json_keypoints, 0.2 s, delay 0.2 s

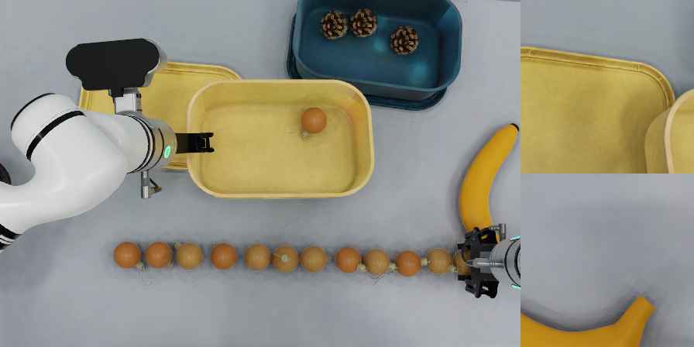R 251 -306 29, 12 0 -99, -99 3 -12, 36. L 402 72 89, 30 -25 -92, -3 -97 25, 4. Camera 154 15 857, 26 -4 -96, -1 -100 4
{"right": {"points": [236.4, -306.3, 148.3, 278.8, -307.2, 32.6, 223.4, -305.3, 25.7]}, "left": {"points": [366.1, 101.4, 199.8, 402.1, 59.9, 92.4, 402.7, 83.3, 86.3]}}

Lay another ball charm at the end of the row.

{"right": {"points": [236.9, -306.3, 144.0, 286.4, -307.6, 29.1, 216.1, -305.1, 20.6]}, "left": {"points": [366.2, 101.5, 199.7, 402.2, 62.0, 91.8, 402.7, 81.4, 86.8]}}
